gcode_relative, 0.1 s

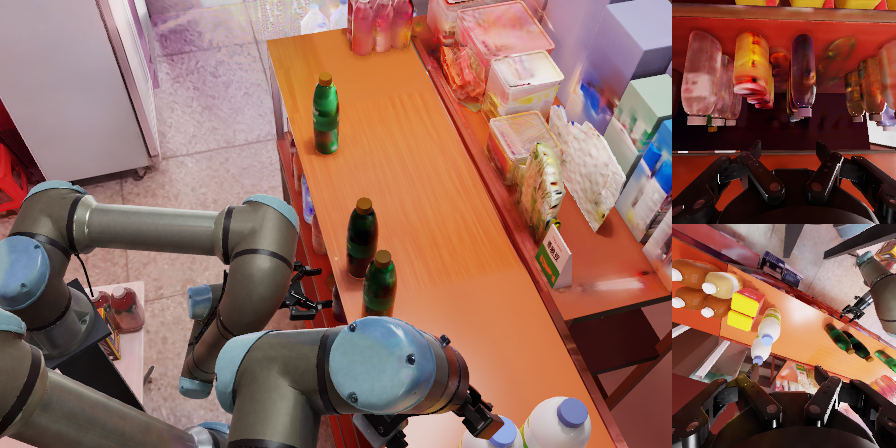R 381 -365 805, 49 2 -87, 0 100 2, 88. L 537 111 239, 90 -37 -22, 37 93 0, 87. Camera 79 -512 1539, 37 47 -80, 79 -62 0

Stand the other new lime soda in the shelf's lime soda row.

T2 G91 G1 X0.8 Y6.1 Z1.8 A0.1 B0.1 C0.3 S87.6
